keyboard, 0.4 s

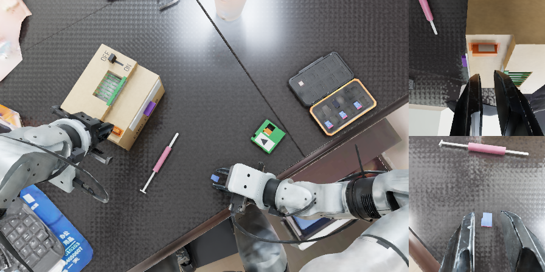R 21 697 59, -80 54 26, 30 0 95, 22. L -173 584 139, 23 88 41, -87 -1 50, 10. Camera 720, -1 98 20, 100 1 0

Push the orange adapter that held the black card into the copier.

L> x1
